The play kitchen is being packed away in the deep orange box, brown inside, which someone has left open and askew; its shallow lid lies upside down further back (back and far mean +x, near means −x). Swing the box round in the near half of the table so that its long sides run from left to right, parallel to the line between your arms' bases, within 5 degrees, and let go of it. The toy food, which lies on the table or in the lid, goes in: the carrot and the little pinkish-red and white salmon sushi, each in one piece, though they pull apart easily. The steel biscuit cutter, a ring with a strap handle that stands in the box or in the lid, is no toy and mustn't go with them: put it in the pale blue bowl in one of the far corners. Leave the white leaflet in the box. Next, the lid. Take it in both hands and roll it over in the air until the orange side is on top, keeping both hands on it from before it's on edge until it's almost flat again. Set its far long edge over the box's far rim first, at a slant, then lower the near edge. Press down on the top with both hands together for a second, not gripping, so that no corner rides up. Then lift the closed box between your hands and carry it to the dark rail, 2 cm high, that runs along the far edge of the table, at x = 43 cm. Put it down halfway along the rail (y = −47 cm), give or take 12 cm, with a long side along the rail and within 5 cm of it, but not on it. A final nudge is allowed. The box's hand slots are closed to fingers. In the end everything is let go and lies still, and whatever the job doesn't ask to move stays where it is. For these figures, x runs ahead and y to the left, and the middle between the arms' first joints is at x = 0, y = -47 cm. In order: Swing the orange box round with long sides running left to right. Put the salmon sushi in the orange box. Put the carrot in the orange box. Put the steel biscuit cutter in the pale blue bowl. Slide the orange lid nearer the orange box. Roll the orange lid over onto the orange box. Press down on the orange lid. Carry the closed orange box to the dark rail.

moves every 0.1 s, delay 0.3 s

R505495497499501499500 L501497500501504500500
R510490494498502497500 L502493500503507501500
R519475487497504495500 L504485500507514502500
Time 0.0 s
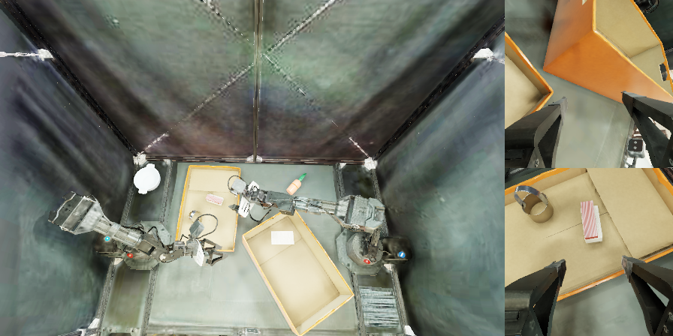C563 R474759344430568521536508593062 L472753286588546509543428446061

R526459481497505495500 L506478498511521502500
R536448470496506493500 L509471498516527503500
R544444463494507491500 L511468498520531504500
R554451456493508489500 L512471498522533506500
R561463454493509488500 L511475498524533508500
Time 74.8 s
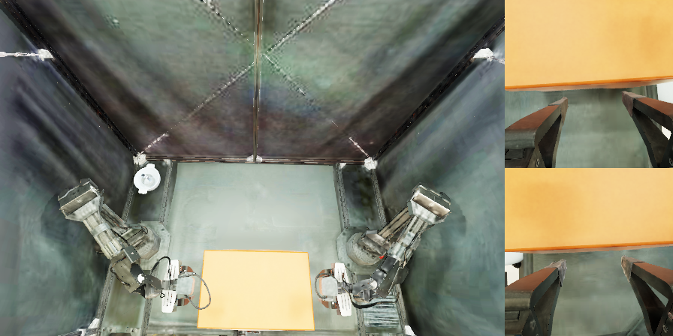C563 R554745257443582499499500600061 L446746255556583498499498400061

R500559502506499503500 L502544495501504492500
R500560503506499503500 L502546495502504492500
R501552504506498502500 L502538495502504494500
R501544505506497501500 L502530496502505495500
R498532505507498500500 L505519496502504497500
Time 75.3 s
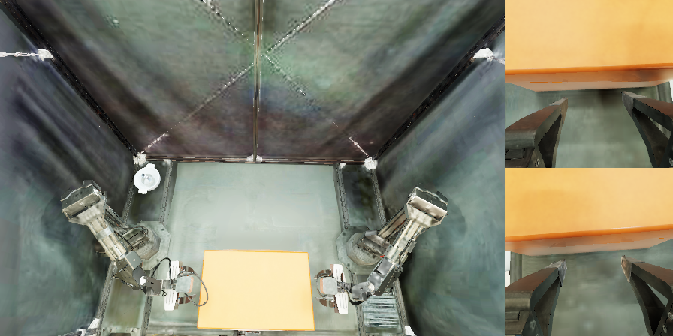C563 R555760257437578500502502600061 L446761256563578498501497400061

R496524505506499498500 L507510496502504499500
R494519506506500497500 L509505497501503500500
R492517508505501497500 L511503498
R493515507505502497500 L510500497
R495513505505502497500 L509498496
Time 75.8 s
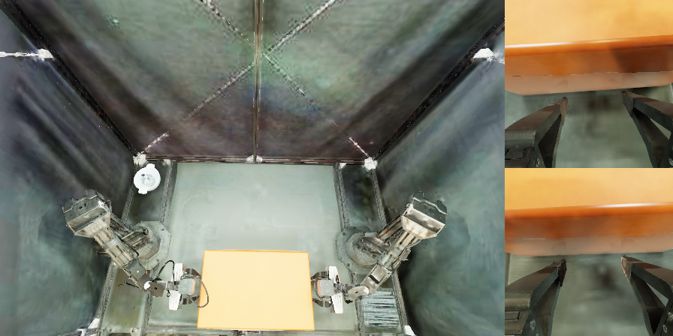C563 R553770256434575498498501600061 L448771255566575497498498400061

R496511504504501498500 L509495495500501498500
R495508504504501499500 L509494496500501497500
R492506506504502500500 L511491497500501496500
R491505506504503500500 L513489498500500496500
R491504506504503500500 L513489498500500496500
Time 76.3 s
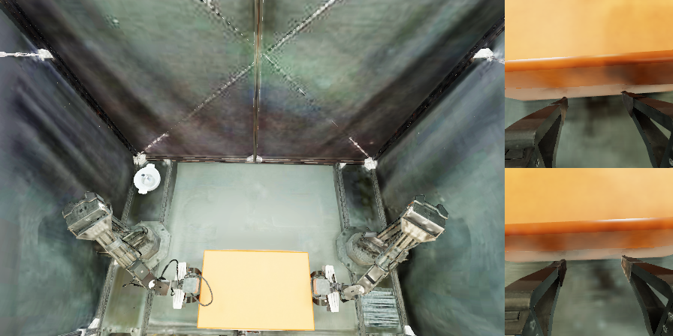C563 R550771257434575499498500600061 L450772256566575498498498400061

R490504506504503501500 L514488499500499496500
R490504506504503501500 L514488499499499496500
R491504505504502500500 L514488499499498496500
R491504505504502500500 L514488499499498496500
R491504505504502500500 L514488499499498496500
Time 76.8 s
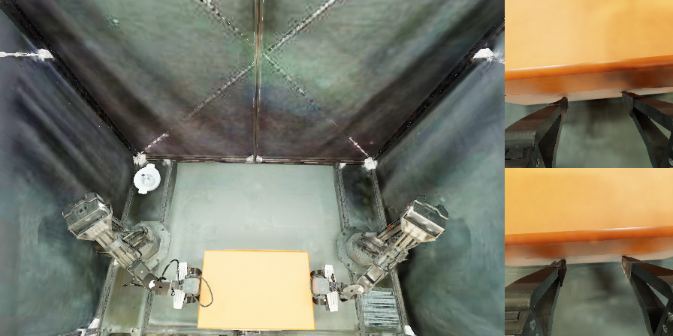C563 R550771258433574500499500600061 L451772256566575498497500400061

R491504505504502500500 L514488499499498496500
R491504505504502500500 L514488499499498496500
R491504505504502500500 L514488499499498496500
R491504505504502500500 L514488499499498496500
R489502505504502501500 L516486500499498495500
R484499505504502502500 L520483500499499494500
R481493505504502502500 L523477500499499494500
R479486506504501502500 L524470501499499494500
R478474507504501503500 L524458502498499494500
R476463506503501504500 L524447503498499492500
R476459506502502505500 L524442504498499491500
R476460507502502505500 L524443505498500490500
R478467514502501505500 L522450513499500491500
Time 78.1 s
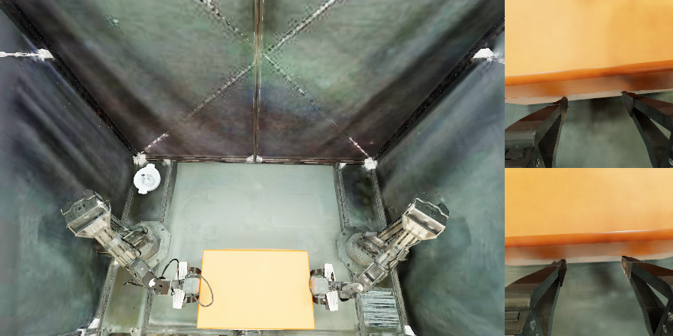C563 R549768259435576500498499600061 L451769257565576497497500400061

R479473522502500505500 L521456520499501491500
R480478530502500505500 L520461527499501491500
R481482534503500505500 L519465532499502491500
R483486537504500504500 L517469536500502491500
R485488537503499504500 L516470536501502491500
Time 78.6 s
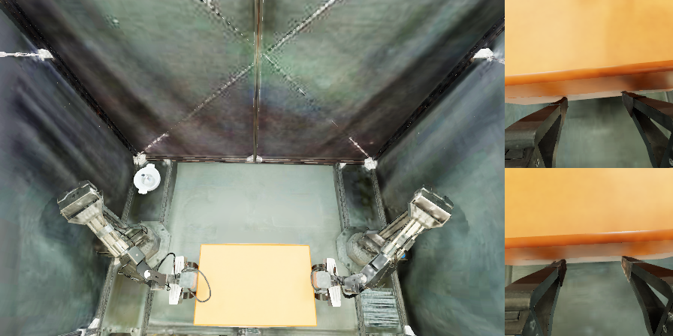C563 R549757263435576498498501600061 L450758261565576496497497400061

R486488536502499504500 L515471534500502490500
R486488533502499505500 L515472532500503490500
R485489531501499505500 L516473530500503490500
R484490530500499504500 L516474529500502490500
R484491530500500504500 L517474528500502490500
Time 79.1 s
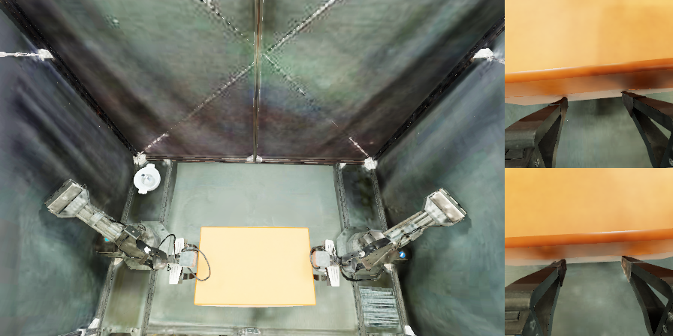C563 R548753278434575498498501600061 L450753276566575496497497400061

R484490530499501504500 L518474528500501489500
R485491529499502504500 L519475527500501489500
R485492528499502504500 L519475526500500489500
R485493527499502504500 L519477527500500490500
R486494527498502503500 L518478528501499490500
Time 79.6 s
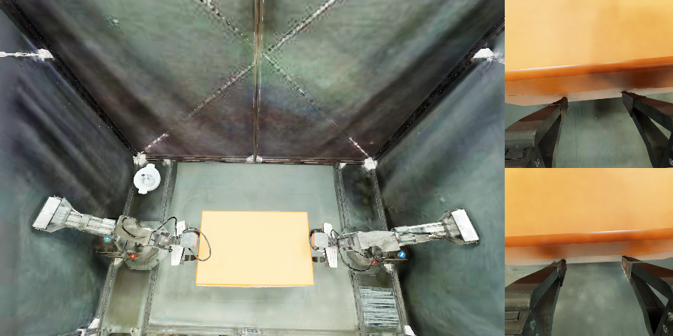C563 R548752293434575499498500600061 L449752291566575497497498400061

R488496528497502502500 L517479530501498491500
R488497529496502502500 L515481531500498492500
R487497530495502501500 L515484532499498494500
R486498531494502500500 L517484534499498495500
R485500532494502500500 L519485535499499495500
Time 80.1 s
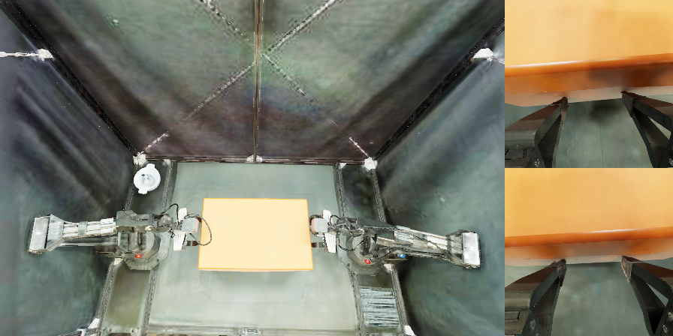C563 R549752306432574500498498600061 L450751304568574498497500400061

R483499533494501501500 L521484537499500494500
R482499535493500502500 L522483538499500494500
R480497537493499503500 L524482540500500493500
R478497538493499504500 L525482541500501492500
R476498537493498504500 L526482542500502492500
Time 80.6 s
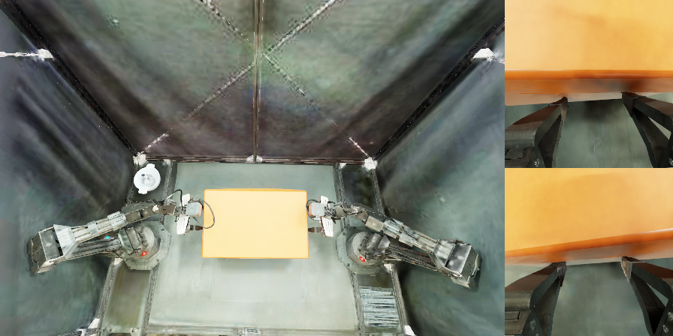C563 R549753320434575499499500600061 L450754318566575497497499400061

R476496527494498505500 L526479531500502492500
R475497525494498506500 L528479530501503491500
R473498527493497506500 L530481532500503491500
R472498525494496506500 L530481528500504491500
R470499525494496506500 L532482528501504491500
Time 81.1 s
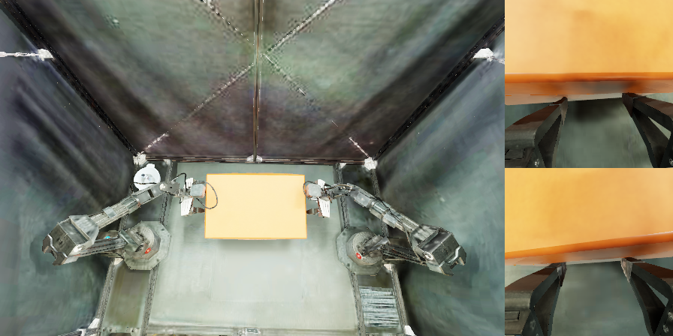C563 R549756338435576498499501600061 L450756336565576497497498400061

R469501526494496506500 L534483530501505491500
R469499517494496507500 L534482521501505491500
R467501511494495507500 L535483514501505491500
R465503508494494507500 L536485512501505491500
R466509504494495506500 L536490509501506492500
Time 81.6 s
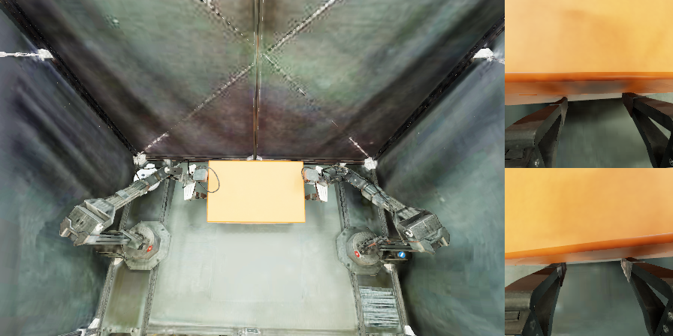C563 R549758355435576498499501600061 L451758353565576496497498400061

R466513499494495506500 L537493504501506491500
R467517494494494506500 L536498499502506492500
R467519490494494505500 L546498496503507490500
R471515489495495504500 L548495493502506490500
R467512484495495505500 L541493487501506493500
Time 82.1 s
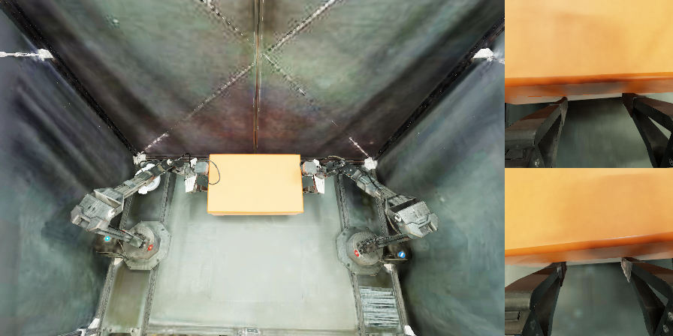C563 R548762363434575497498502600061 L449763361564577496498497400061

R467511480494495505500 L538492484500506493500
R468513478492495505500 L536493483500507493500
R470515476492495504500 L532496482499507494500
R472514475491495503500 L530495481499507495500
R474516474491495503500 L528497480499507495500
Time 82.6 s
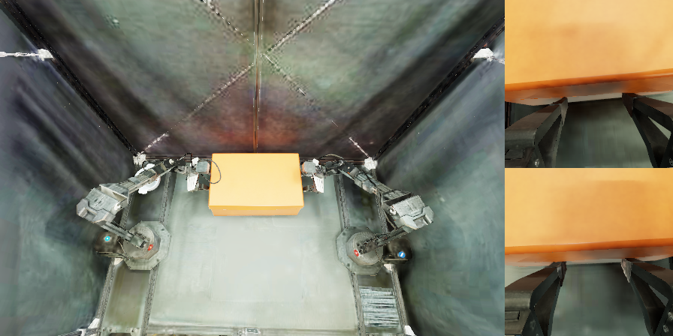C563 R549766367434575499498499600061 L451767365566575498498499400061

R478519475491495501500 L539496476499509494500
R480521476492495500500 L538499476498507495500
R478520475491494500500 L535498477498507496500
R478518475491494501500 L535496476498507496500
R477516475491495501500 L533495476498506496500
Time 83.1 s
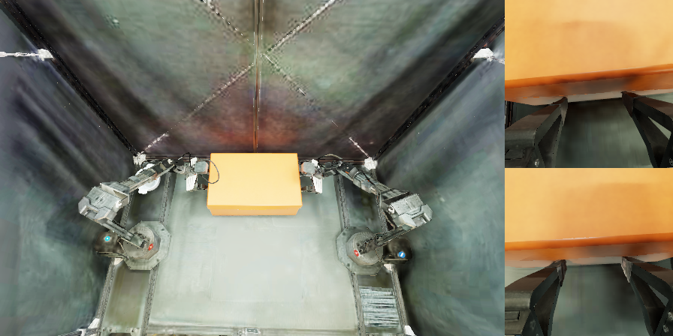C563 R548767366432573499498500600061 L449769366566575499497500400061

R476514475492495501500 L532494476498507496500
R475514475491494501500 L532494476498507496500
R475514475491494501500 L532494476498507496500
R475514475492494501500 L532494476498507496500
R475513475492494501500 L532494476498507496500
R475513474492494501500 L532494476498507496500
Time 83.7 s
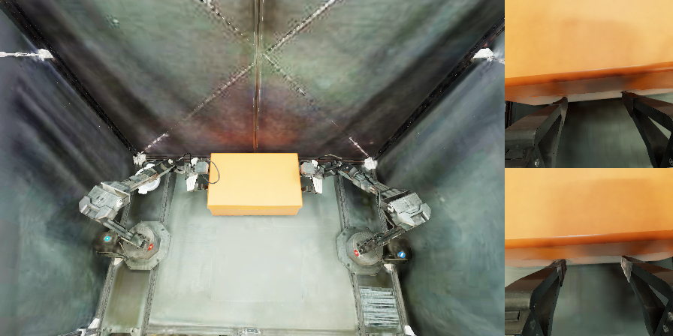C563 R548769367433574499498500600061 L449770366566575499498500400061

R475513475492495501500 L532494476498507496500
R475513475492494501500 L532494476498507496500
R475513475492494501500 L532494476498507496500
R475513475492494501500 L532494476498507496500
R484516479492496500500 L524498481498505497500
R492520483492497498500 L515501485498503499500
R501523487492499497500 L507504490499502500500
R509524490493500496500 L499507494499501502500
R515519491493500497500 L491502496
R521513493493501498500 L485497498
R525505495493502499500 L478490500
R527498495494501500500 L474482502
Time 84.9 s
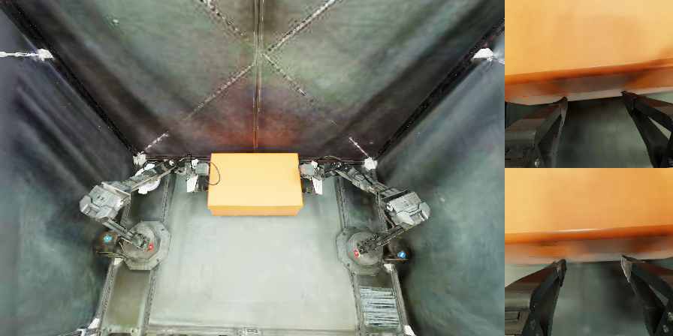C563 R549771365434575497497501600061 L449771364565576497497499400061

R524486495495501500500 L476471502
R522478495494501500500 L480463501
R518467496494501501500 L484452501
R515458500495501501500 L485443504503500499500
R511463502496501501500 L489449505503500499500
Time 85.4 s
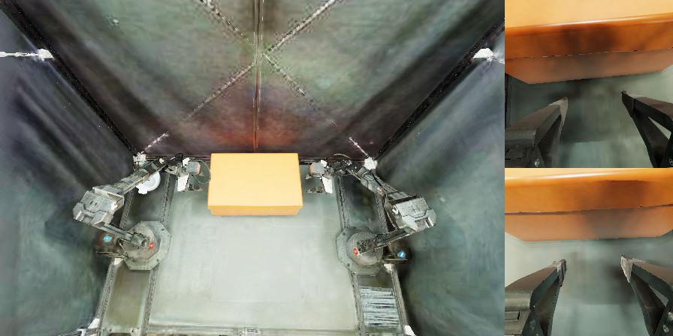C563 R560767365435576496496502600061 L439767364564576496497497400061

R508472502496501500500 L493457505503501499500
R504487502496501501500 L497473504503501499500
R501498502495501501500 L500483504503500498500
R499504502495502501500 L502489505503500498500
R499505502495502501500 L503490505503500498500
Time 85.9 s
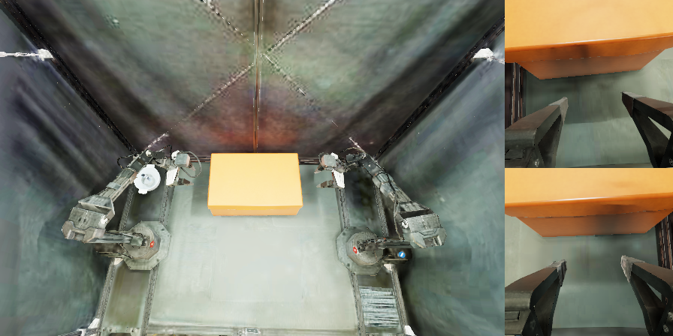C563 R566750364435576495496503600061 L433750363564576495496497400061

R498506502495502501500 L503491505503499499500
R499506502495502501500 L503491505503499499500
R499506502495502501500 L502491505503500499500
R498506502495502501500 L503491504503500498500
R498506502495501501500 L503491505503500498500
R498506502495501501500 L503492505503500498500
